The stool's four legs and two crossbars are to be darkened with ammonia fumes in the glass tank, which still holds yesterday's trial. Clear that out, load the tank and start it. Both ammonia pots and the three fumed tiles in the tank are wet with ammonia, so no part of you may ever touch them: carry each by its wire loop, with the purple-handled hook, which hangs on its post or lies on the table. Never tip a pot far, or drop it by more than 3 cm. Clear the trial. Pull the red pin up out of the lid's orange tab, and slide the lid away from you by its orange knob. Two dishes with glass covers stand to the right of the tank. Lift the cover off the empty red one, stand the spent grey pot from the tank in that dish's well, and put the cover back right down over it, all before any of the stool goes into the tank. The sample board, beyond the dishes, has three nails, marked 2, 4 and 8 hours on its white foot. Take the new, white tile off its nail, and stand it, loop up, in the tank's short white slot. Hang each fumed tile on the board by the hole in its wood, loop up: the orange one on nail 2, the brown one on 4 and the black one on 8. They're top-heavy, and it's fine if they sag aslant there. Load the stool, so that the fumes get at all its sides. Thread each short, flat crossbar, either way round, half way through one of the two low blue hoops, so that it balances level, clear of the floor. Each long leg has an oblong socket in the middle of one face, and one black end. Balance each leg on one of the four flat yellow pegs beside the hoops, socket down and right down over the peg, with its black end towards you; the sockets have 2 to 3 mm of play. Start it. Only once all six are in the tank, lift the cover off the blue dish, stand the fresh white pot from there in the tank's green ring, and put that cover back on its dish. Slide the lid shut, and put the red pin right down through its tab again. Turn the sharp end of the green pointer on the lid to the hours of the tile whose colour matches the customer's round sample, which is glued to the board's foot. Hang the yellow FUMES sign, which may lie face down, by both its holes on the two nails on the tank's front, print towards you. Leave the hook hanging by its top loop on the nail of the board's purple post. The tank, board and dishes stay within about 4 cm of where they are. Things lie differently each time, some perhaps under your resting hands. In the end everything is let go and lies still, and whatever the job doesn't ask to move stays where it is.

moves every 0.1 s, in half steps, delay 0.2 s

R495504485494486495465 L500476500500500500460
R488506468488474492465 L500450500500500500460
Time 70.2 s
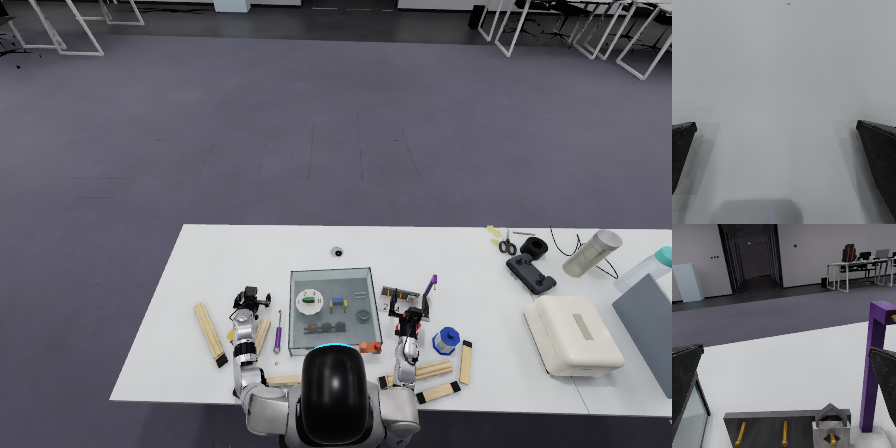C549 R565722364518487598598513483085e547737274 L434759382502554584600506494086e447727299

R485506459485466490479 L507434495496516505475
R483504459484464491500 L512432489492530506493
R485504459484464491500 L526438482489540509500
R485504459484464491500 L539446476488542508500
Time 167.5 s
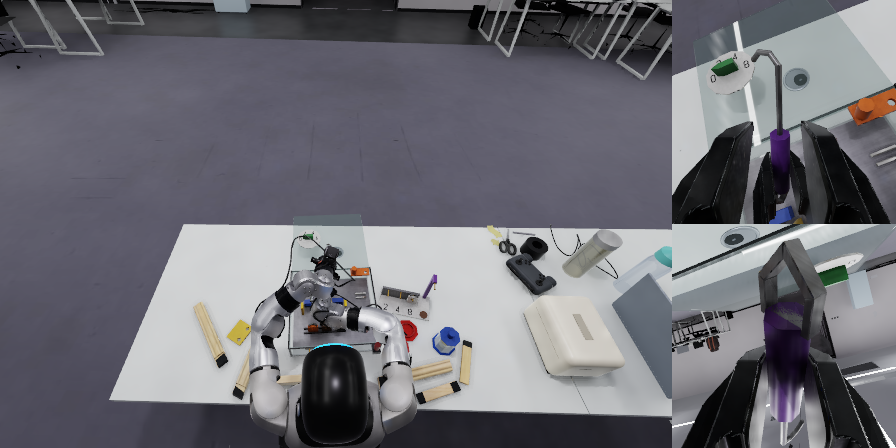C549 R495724385499541591406470513016e538699327 L500704383509556582594522475025e462690325

L498504499
L501504498
L504504498
L503502500
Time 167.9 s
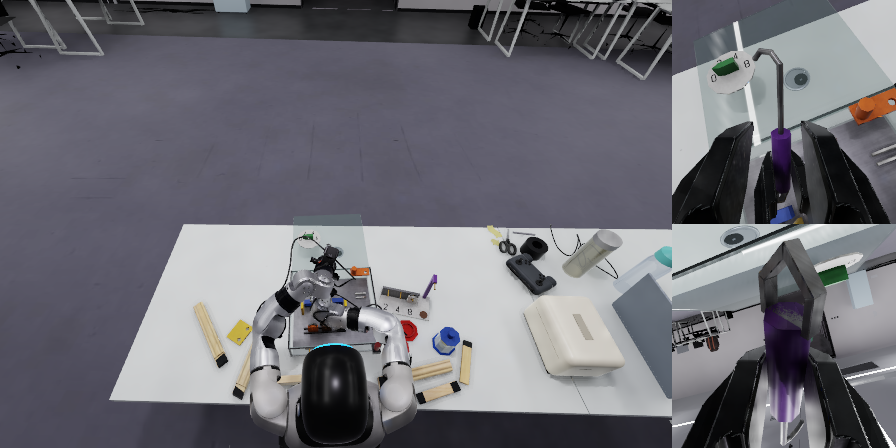C549 R495724385499541591406470513016e538699327 L499704383508556582594522475025e462691325

hold
hold
hold
hold
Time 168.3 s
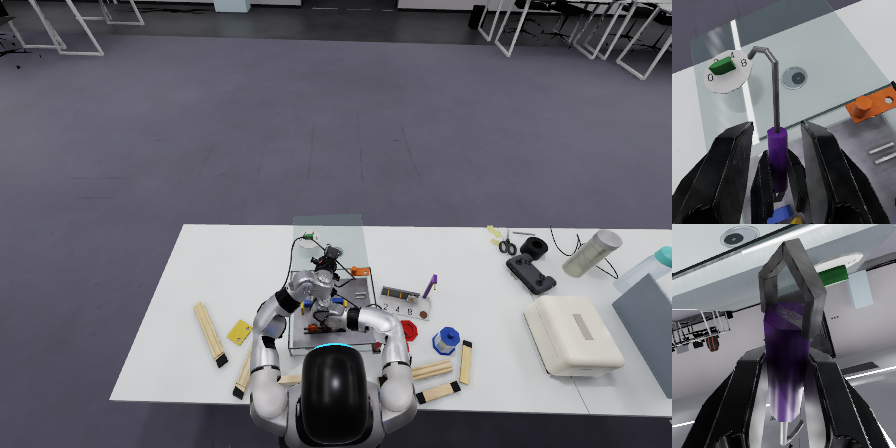C549 R495724385499541591406470513016e538699327 L500704383509557582594521475025e462691325

R517500496495504515490 L494496516497502485487
R533498492492508530490 L490492533496504471487
R542494488489510541490 L479470546498506462493
R536490486488510545490 L475452547501508464500
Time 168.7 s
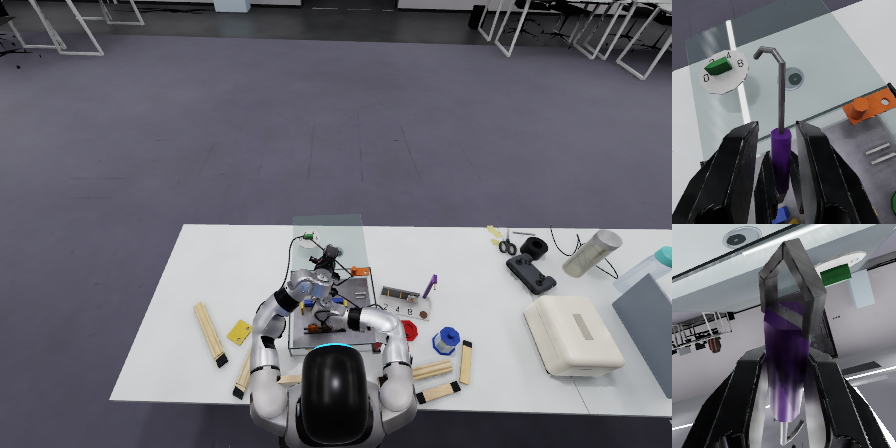C549 R497724385499542591407466515016e540700327 L500704385513557581595516473017e462690325

R534490487488508545490 L475436545506510468500
R536490486488508545490 L478432541508512472500
R536488486488508545490 L474436536510512477500
R534486485488508545490 L473444532511514481500
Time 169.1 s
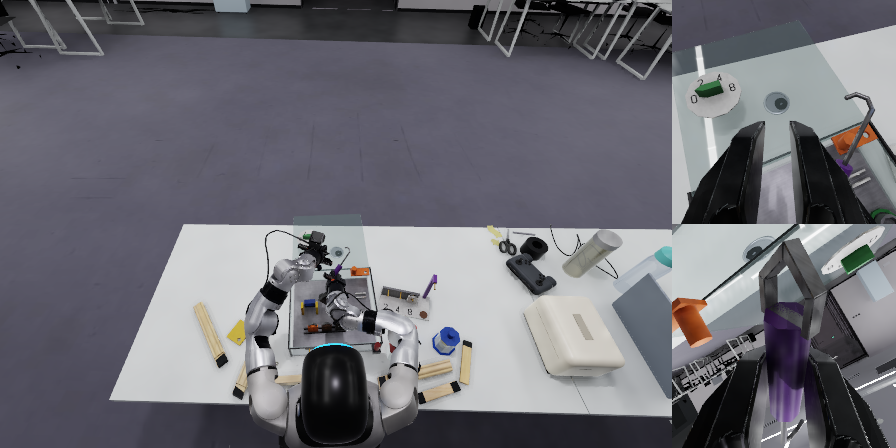C549 R506724383495547588419446524016e550702325 L496696393529552580595496468013e458686324

R536486486488510548490 L471456525513518482500
R537484487489510546490 L469462521516520485500
R537484487489510546490 L471488507520528488500
R537484487489508546490 L477510493523534491500
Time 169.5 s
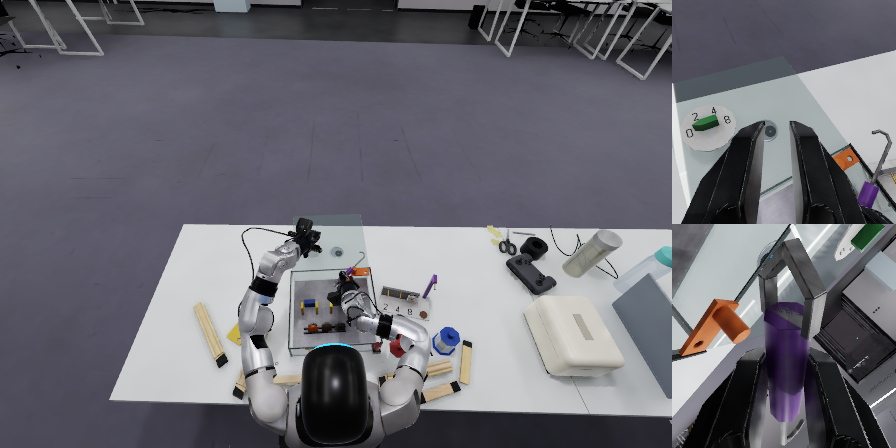C549 R514723381488552585438430534016e559705321 L491687398544543579590485458013e455681323

R534484487491506542490 L490536475521536497500
R532484490492506538490 L504548464519536503500
R523486491494504532490 L509544465516532503500
R521488491494504529490 L508544462515530505500
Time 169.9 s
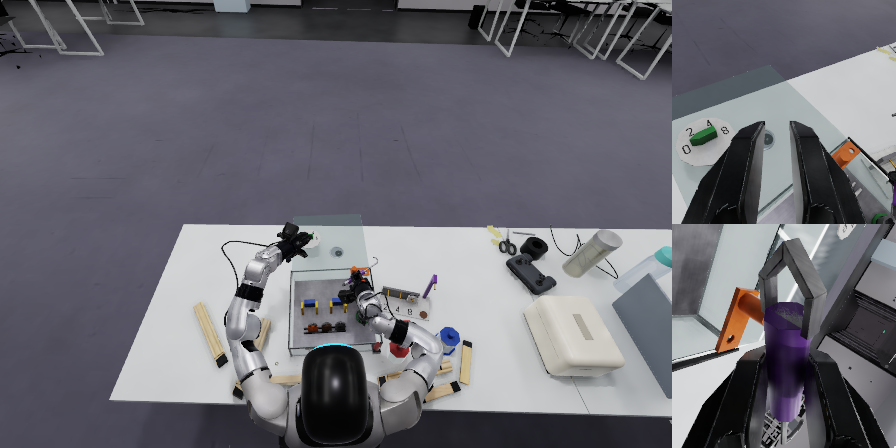C549 R522722379481554582460419543016e566707315 L485693396559533574580485442013e448686320

R523488491494504529490 L505550460512528505500
R526488491494504529490 L504558456510528506500
R516490493496502520490 L508534470509520505500
R516490493497502521490 L505532470508520506500e490528487
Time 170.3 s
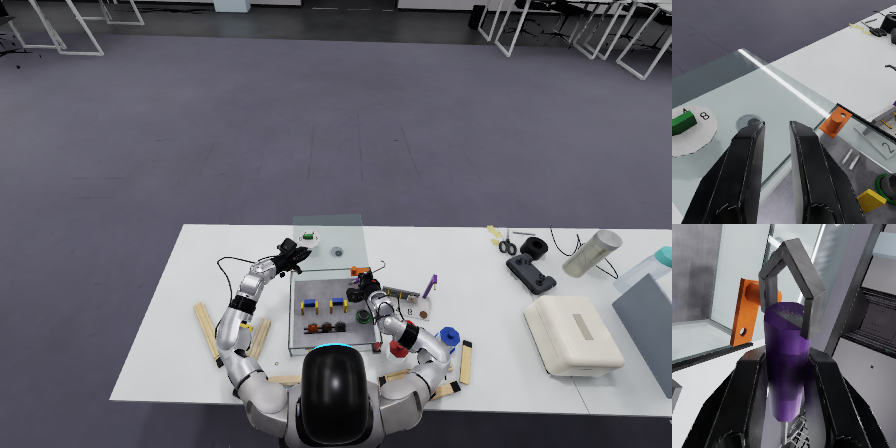C549 R527721378475554581476416548016e570708311 L485704390570531564570491429013e441694316

R522492493495504525490 L500544463505524507500e489530482
R530492489494506529490 L494554455506526508500
R516490493496502520490 L499526470506520505500
R519490493496502523490 L497528463503522508500
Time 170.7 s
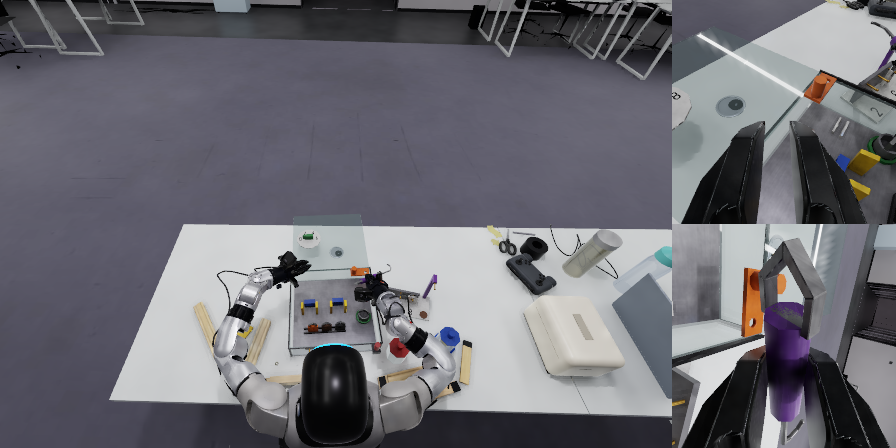C549 R532721377471553580490415552016e573709307 L485714383577533555560494420013e439700313

R526490491495504527490 L491540453501526511500
R532492490492506528490 L488542453501524511500
R536488489494506532490 L496522471500516506500
R544488488492508538490 L502504488502508501500
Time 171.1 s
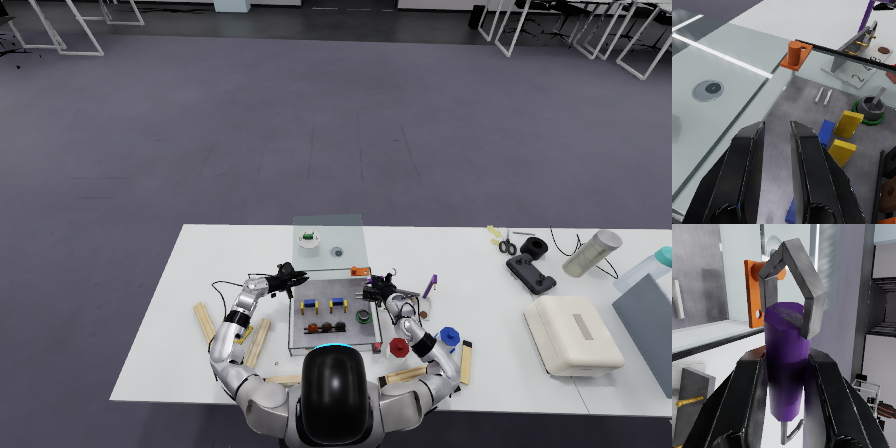C549 R537721375466551579504417556016e576711302 L483721376582537544548498412013e437702310

R551488486491508542490
R550482488492508543490
R550484488491508545490
R549486486491508545490
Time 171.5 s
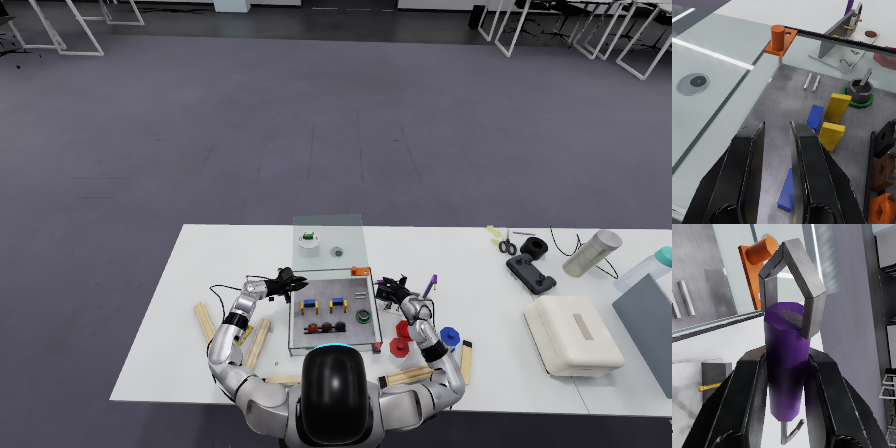C549 R545720373461548578525424560016e578713296 L483723373583539540544499410013e436702309

R547488485491508545490
R547488485491508545490
R547488485491508545490
R546488484491508545490
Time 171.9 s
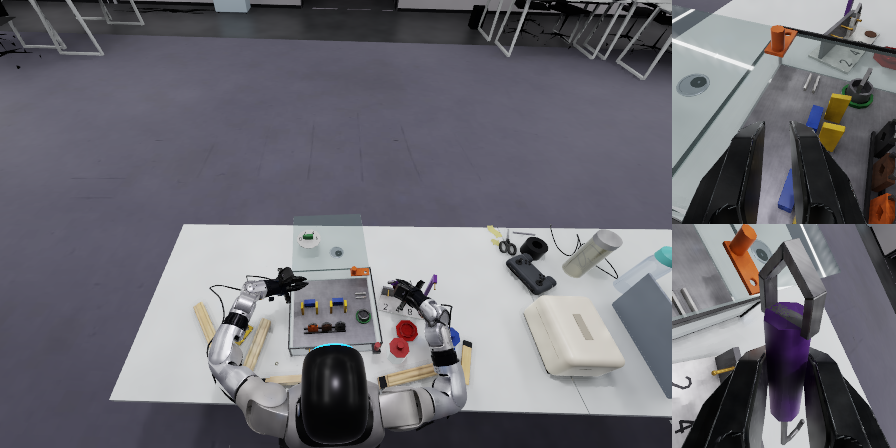C549 R555719371455542578547437562016e578715291 L483723373583538540543500410013e436702309

R541490485491508545490
R539490486491508545490
R536492486491508545490
R533492486488508545490
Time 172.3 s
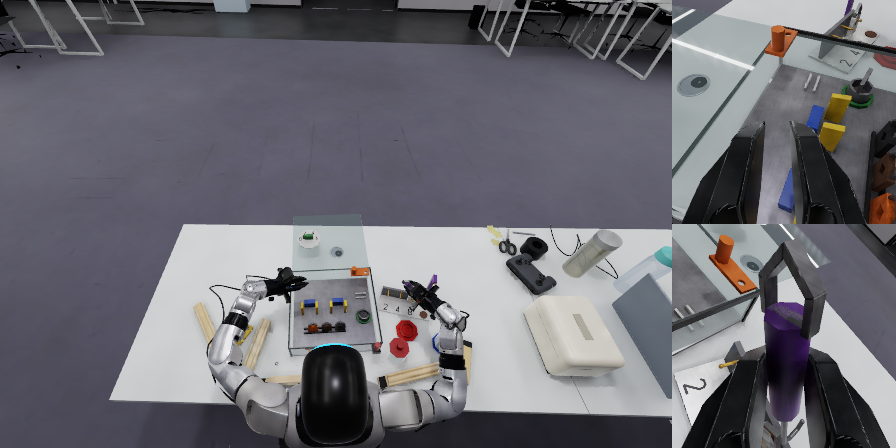C549 R563718370450535579566456561016e578716289 L483723374583538540544500410013e436702309

R529492488488508545490
R522492490488508545490
R512490492491508545490
R506488492491508545490
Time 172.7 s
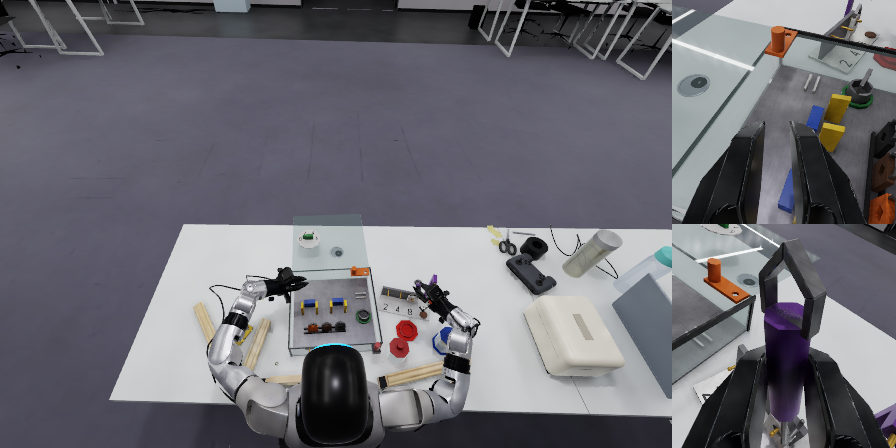C549 R570717368448527581579479558016e577717289 L483723373583538540544500410013e436702309

R500500494494504529490
R498510496498500514490
R494514498
R495514496
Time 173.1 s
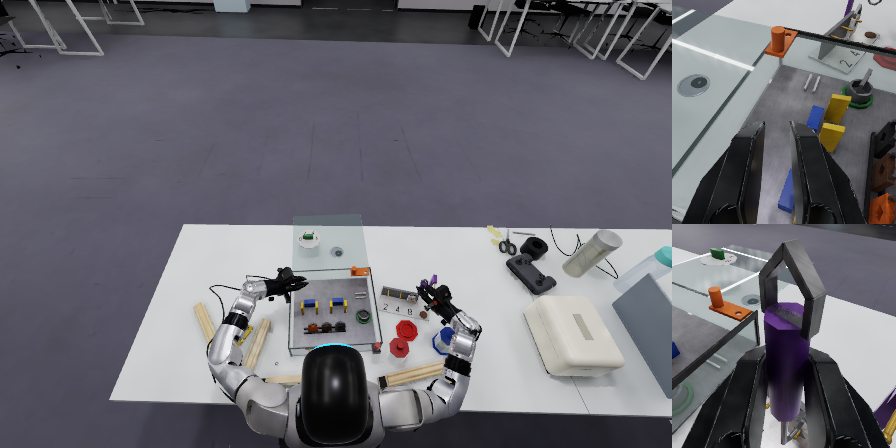C549 R572717367448520583585500553016e576719289 L483723373583538540544500410013e436702309

R494518495
R493518496
R493518496
R493512496
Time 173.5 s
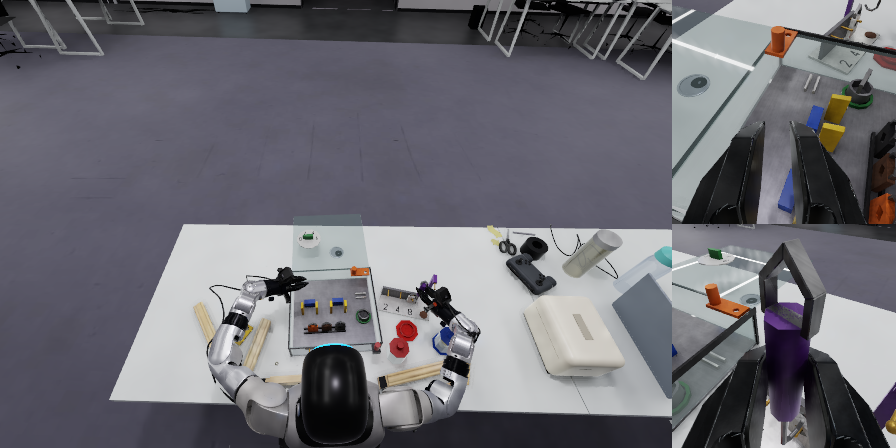C549 R572720368448519583585501553016e575720289 L483723373583538540544500410013e436702309

R491506495
R491502495
R491502495
R491500495
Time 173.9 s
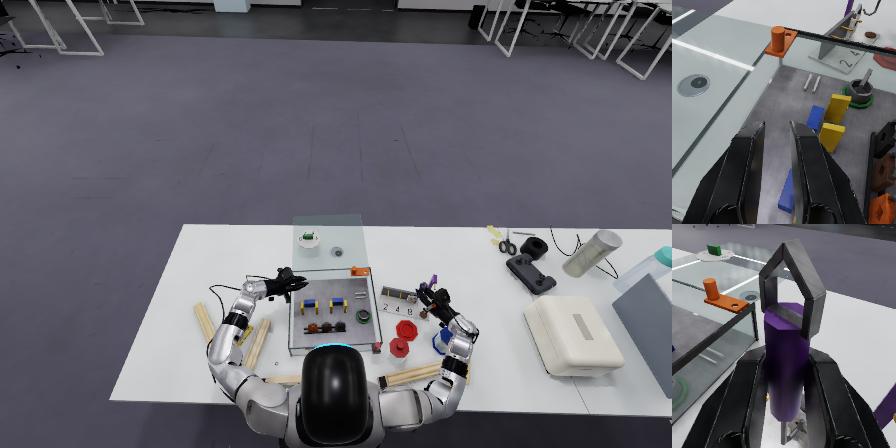C549 R572722368448519583585501553016e575721289 L483723373583538540544500410013e436702309

R491500495
R493498496
R496496499
hold
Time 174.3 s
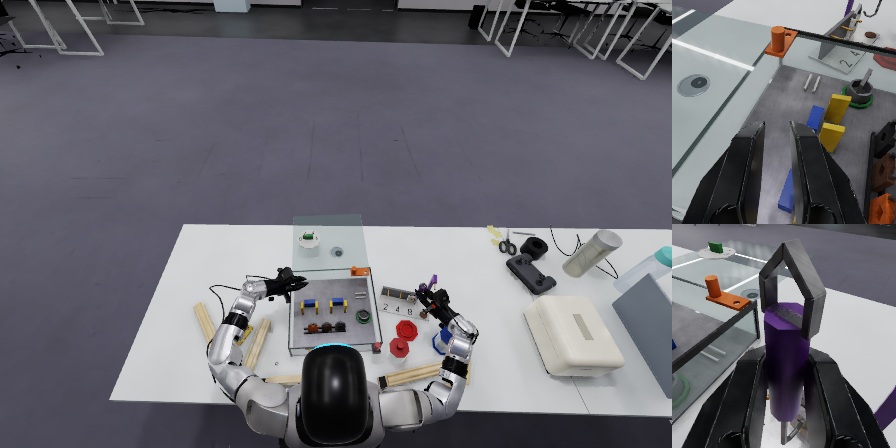C549 R572722367448519583585501553016e575721289 L483723373583538540544500410013e436702309

hold
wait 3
R503502503
R505502507500502500490
R504500511
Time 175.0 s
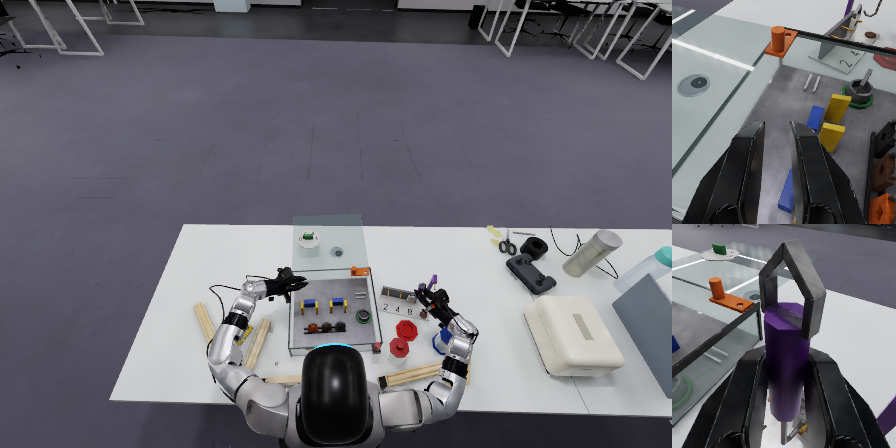C549 R571722367447519582584501554016e575721289 L483723373583538540544500410013e436702309

R504500517
R506502518
R506504518
R504504517
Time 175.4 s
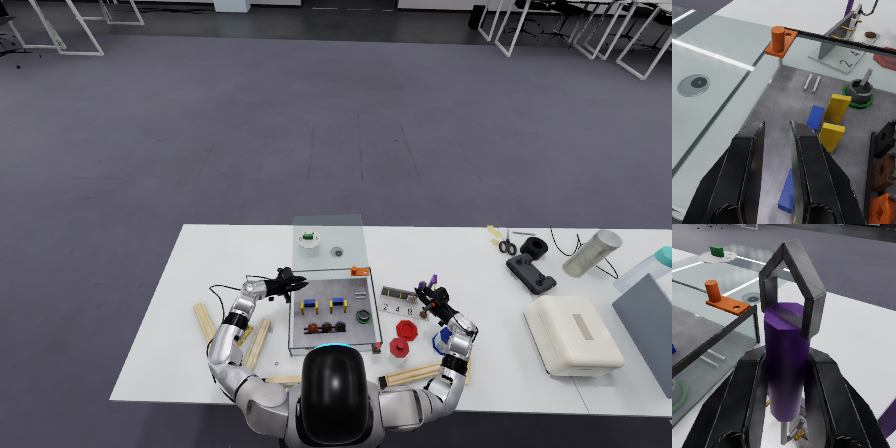C549 R572722369447518583584501554016e575720291 L483723373583538540544500410013e436702309

R504502517
R504500511
R502498504
R500490500
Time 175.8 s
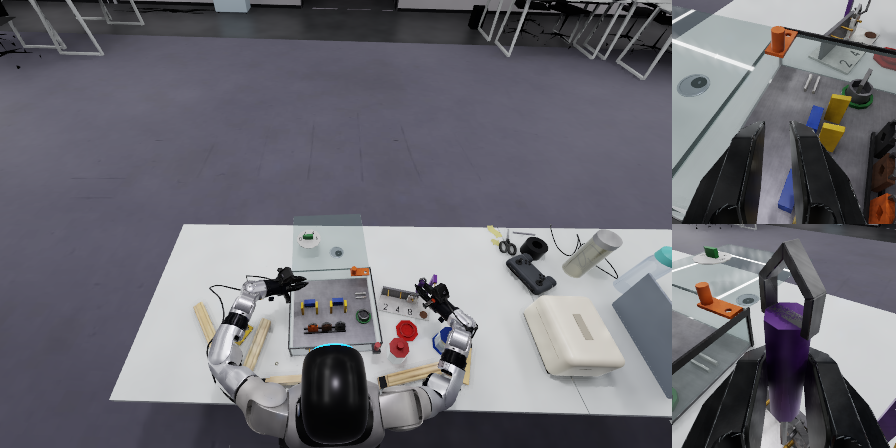C549 R573722372447518583584501554016e575719293 L483723373583538540544500410013e436702309

R499482502
R499480502
R499478502
R500484500
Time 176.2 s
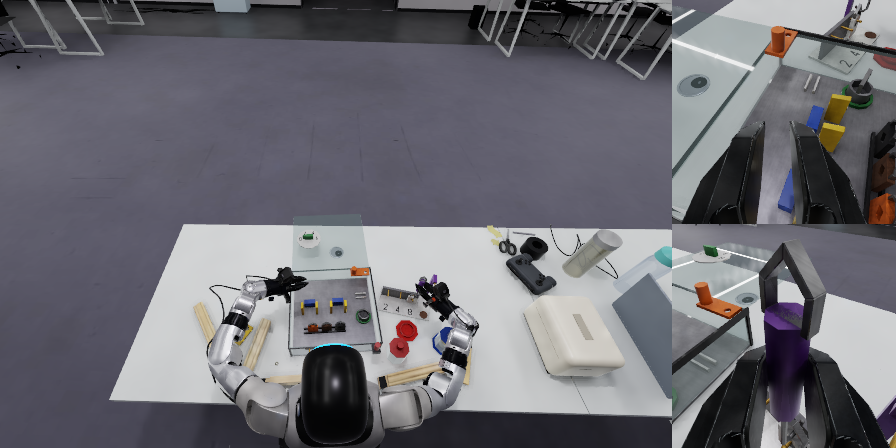C549 R573721372447520583584501554016e575718294 L483723373583538540544500410013e436702309

R500488500
R498492493
R497494485
R498494487
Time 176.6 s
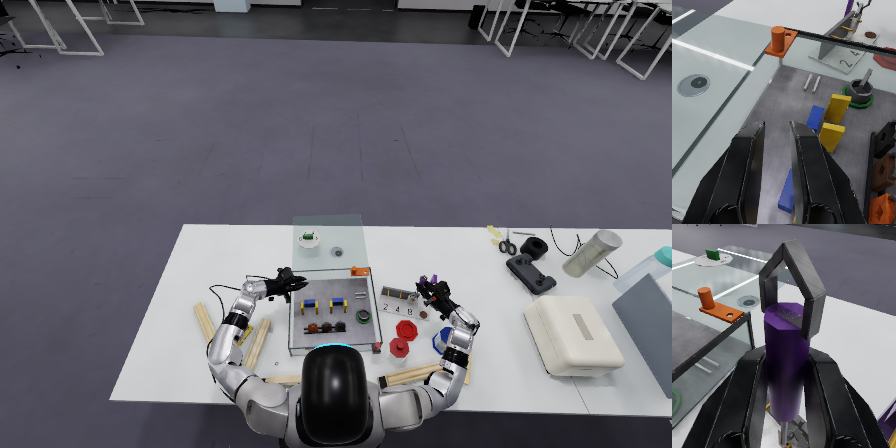C549 R572719372447520582584501554016e575718294 L483723373583538540544500410013e436702309

R496494489
R495496488
R496498486
R496496486
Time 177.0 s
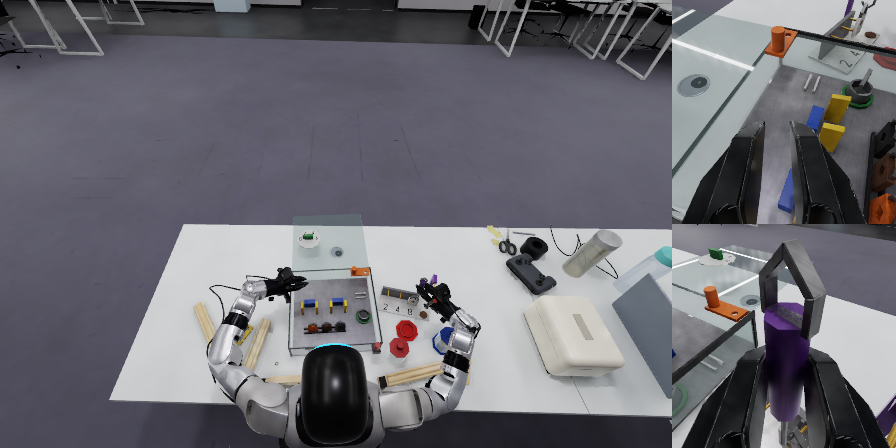C549 R572719369447520582584500554016e576718291 L483723373583538540544500410013e436702309

R496496486
R496498486
R498498493
hold
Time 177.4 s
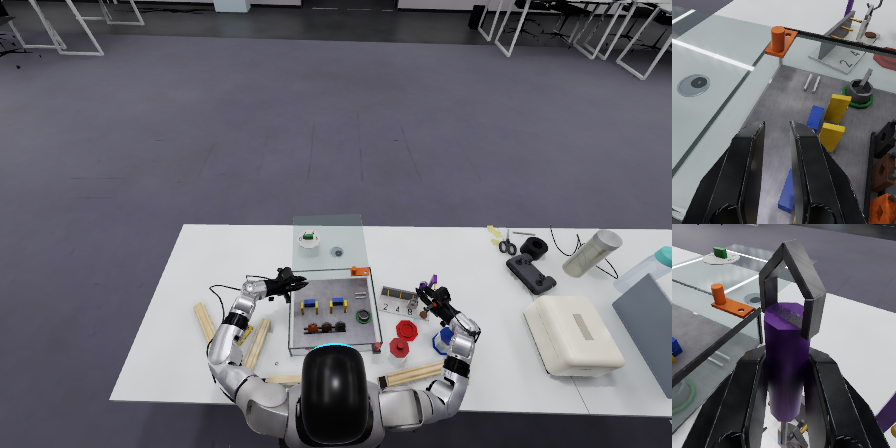C549 R571719367447520582584500554016e576719289 L483723373583538540544500410013e436702309

hold
hold
hold
hold
hold
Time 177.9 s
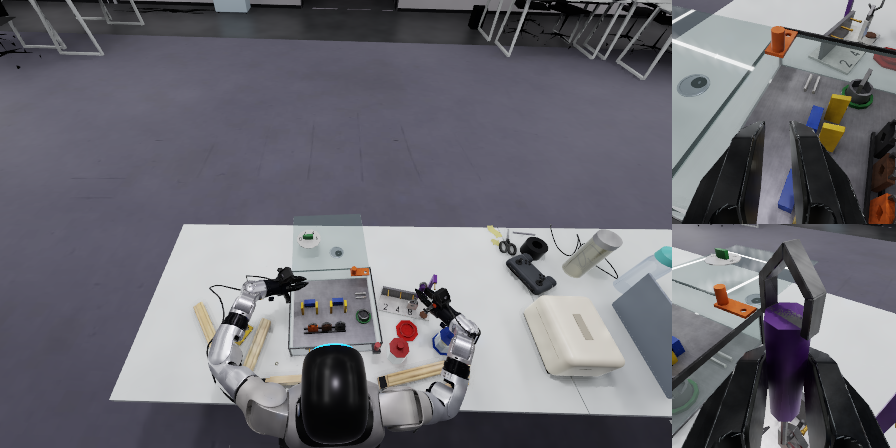C549 R571718366447519583584500554016e576720288 L483723373583538540544500410013e436702309

R500474500
R500450500
R498432499
R498430499
R484422507498494499490
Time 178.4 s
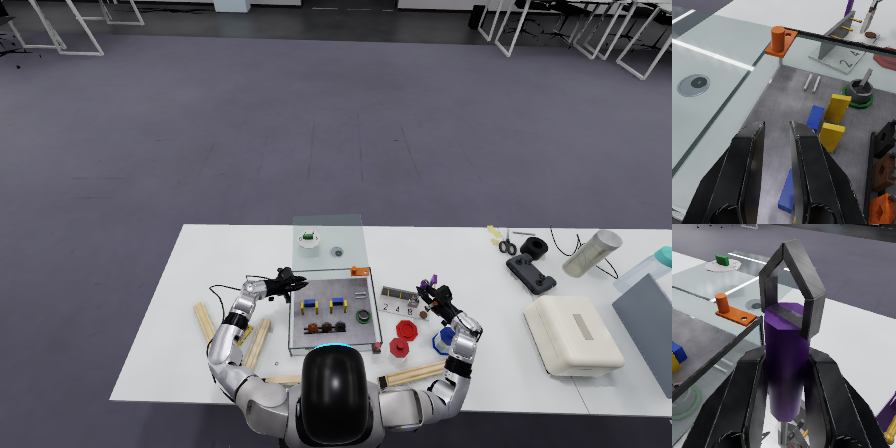C549 R571713366447519583584500554016e577718289 L483723373583538540544500410013e436702309

R469414518497490500490
R450416525497488500490
R444430529493488502490
R436440529493490502490
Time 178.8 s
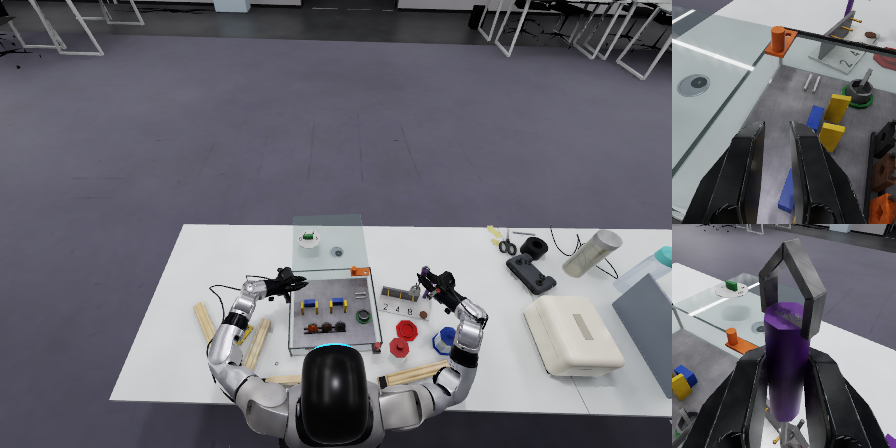C549 R567696368444517581582498557016e579710296 L483723373583538540544500410013e436702309

R432448531492490501490
R428466528492490501490
R428482528492492501490
R439492522493494499490
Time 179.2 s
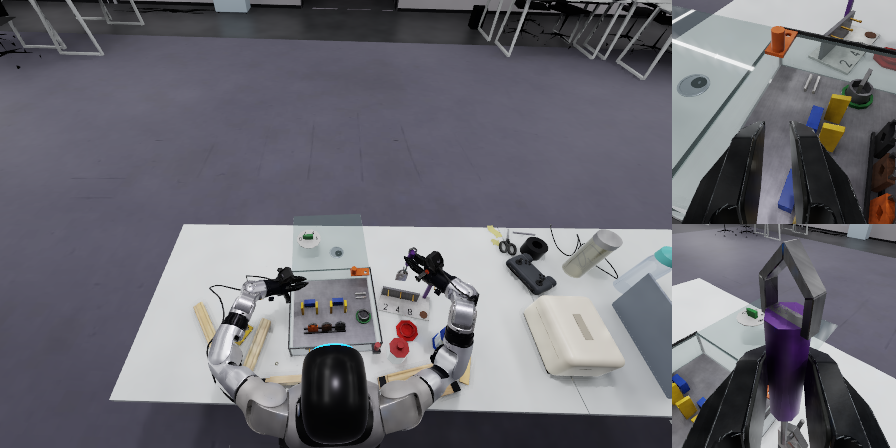C549 R555682373437516576577498564016e577701306 L483723373583538540544500410013e436702309

R438506518496492499490e479494524
R432520515497492497490
R430522511498490499490
R441532507500490500490
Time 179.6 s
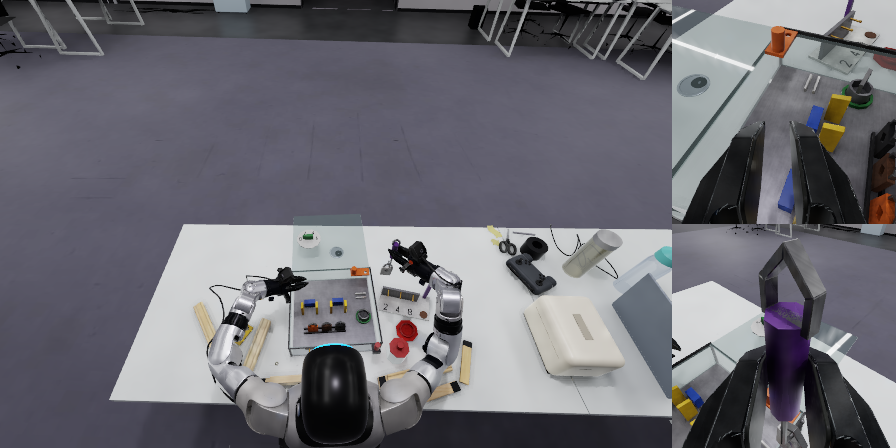C549 R543681377434519573574501567016e573699312 L483723373583538540544500410013e436702309

R451548505501492498490
R458550503501494498490
R466554503504494498490
R476562503504494498490
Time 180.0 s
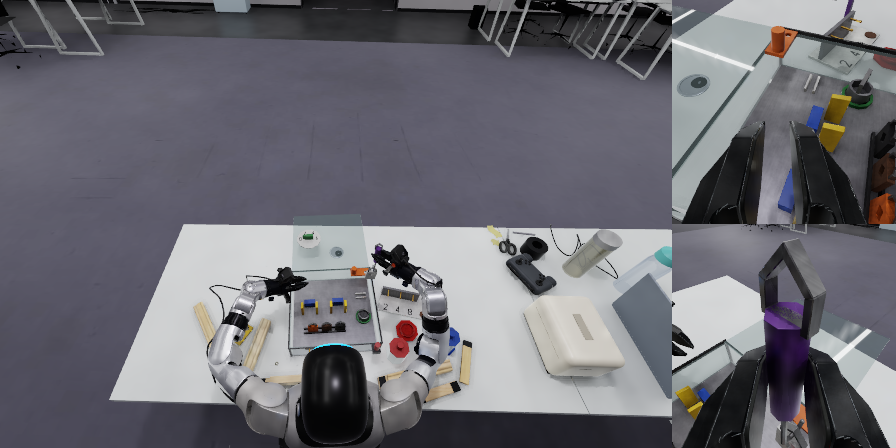C549 R533689378429519568570502572016e569705314 L483723373583538540544500410013e436702309

R482560503
R485558503504496498490
R489558504504496498490
R492556503
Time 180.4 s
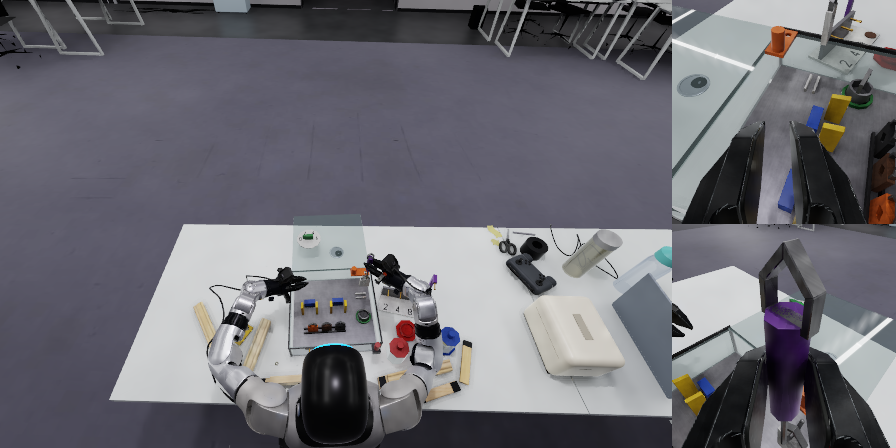C549 R529701378427520566567503574016e568713311 L483723373583538540544500410013e436702309

R493536505
R495530503
R497528503
R497528503
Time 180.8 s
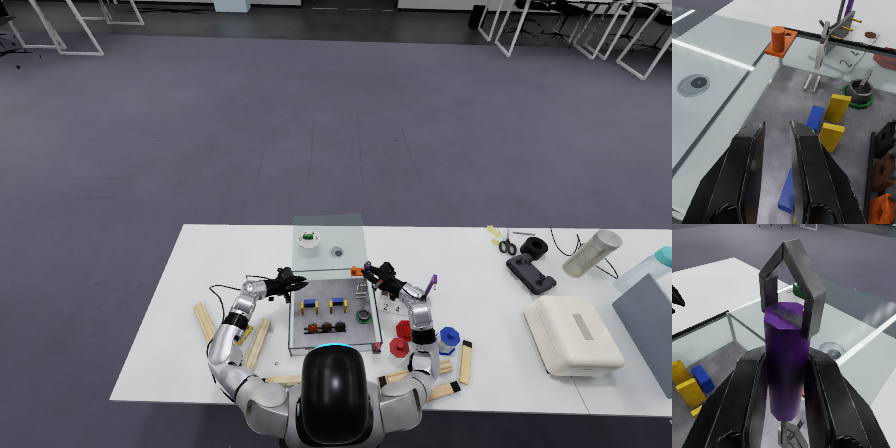C549 R528710378427519565567502575016e567718307 L483723373583538540544500410013e436702309

R497516503
R496514502
R496514502
R496516502
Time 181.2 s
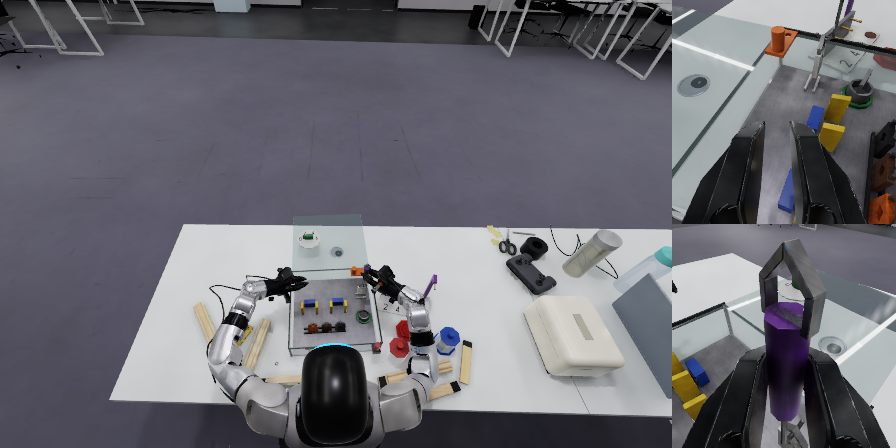C549 R528714378427519565567501574016e566720306 L483723373583538540544500410013e436702309

R496516502
R496516502
R496514502
R497508500
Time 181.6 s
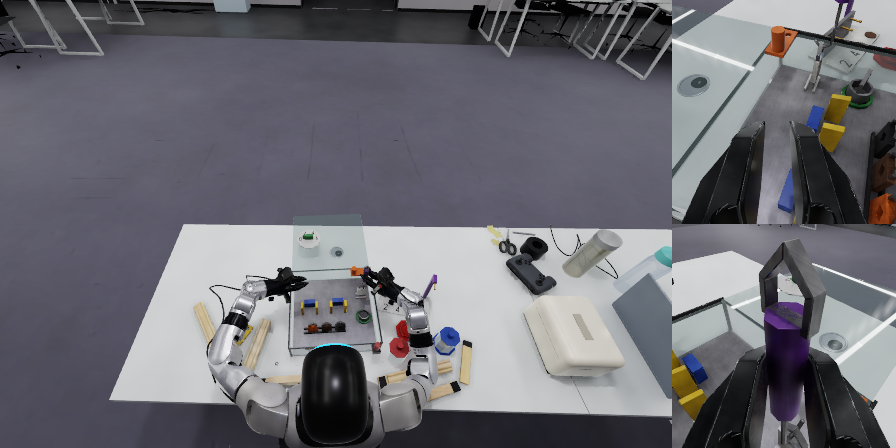C549 R528717378427519565567501574016e566721305 L483723373583538540544500410013e436702309

R497504500
R496502502
R496500502
R496500502
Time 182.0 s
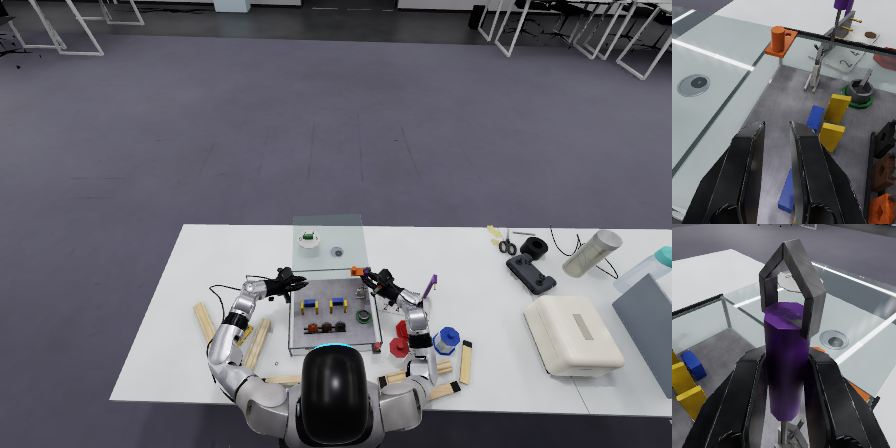C549 R528719378427519565567501574016e565721305 L483723373583538540544500410013e436702309

R494498500
R497498500
hold
hold
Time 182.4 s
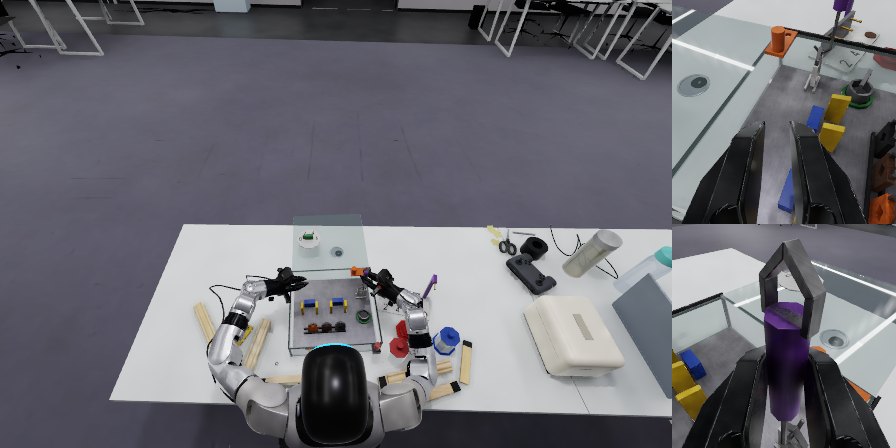C549 R528719378427520565567501574016e565721305 L483723373583538540544500410013e436702309

hold
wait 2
R498502499500498500490
R497506497500496500490
R498508499
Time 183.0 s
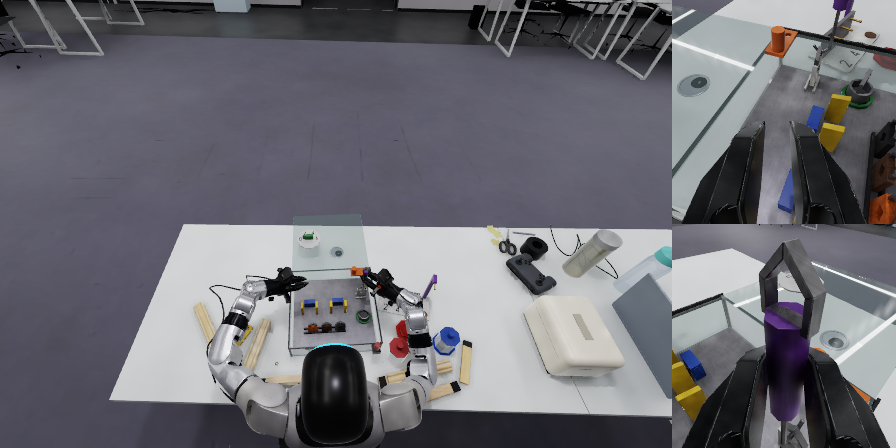C549 R527719378427519565566501575016e565721305 L483723373583538540544500410013e436702309

R500508500
R500510500
R500512500
R501514498
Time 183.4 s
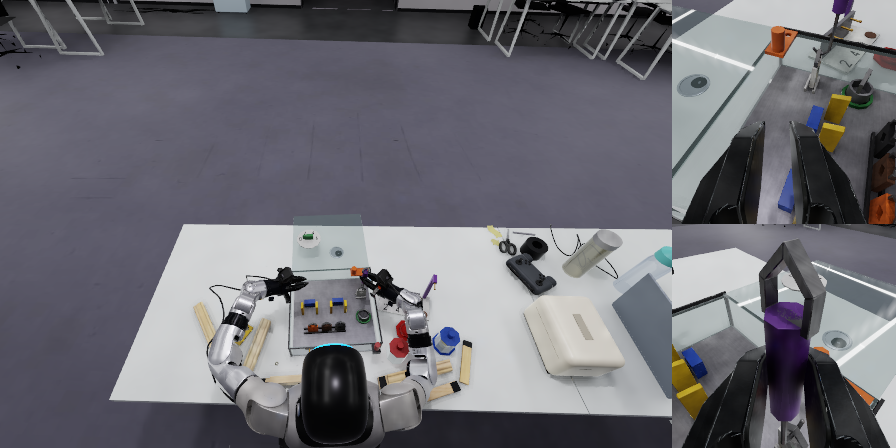C549 R527720378426519564565500576016e565722305 L483723373583538540544500410013e436702309

R501514498
R501514498
R501514498
R501520498
